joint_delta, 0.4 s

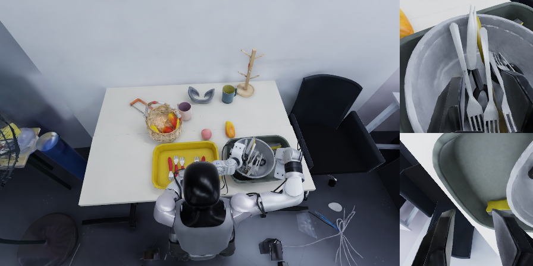R joints -95 -104 86 15 -48 -63 43, 244 -401 148, 25 -40 -88, 45 85 -26, 31. L joints -80 -10 -63 31 -85 16 45, 314 -225 111, 65 -59 -48, -55 -80 23, 32. Camera -191 19 1071, 55 -2 -83, -4 -100 0

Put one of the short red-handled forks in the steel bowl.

R480538494389696555688501 L605807552108416585629501
